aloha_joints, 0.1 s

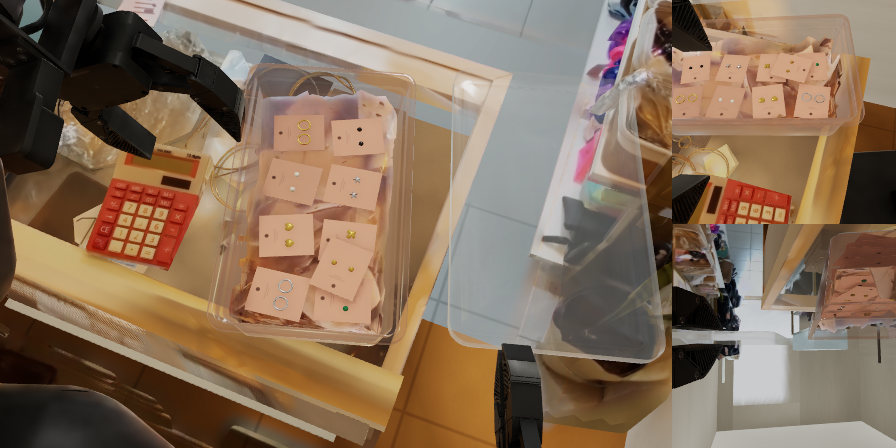R joints 83 -19 -14 -131 65 4 -41, 180 -352 113, 100 -6 -7, 7 -1 100, 12. L joints -68 33 -69 -102 -15 -31 -74, 374 -52 157, -4 -46 -89, 7 88 -46, 103. Camera 18 -186 731, 43 0 -90, 3 -100 1
[-1.190, 0.573, -1.209, -1.772, -0.264, -0.548, -1.297, 1.00, 1.442, -0.325, -0.242, -2.282, 1.132, 0.069, -0.714, 0.12]

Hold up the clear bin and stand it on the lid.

[-1.184, 0.537, -1.240, -1.749, -0.300, -0.520, -1.310, 0.61, 1.442, -0.325, -0.242, -2.282, 1.132, 0.070, -0.714, 0.00]
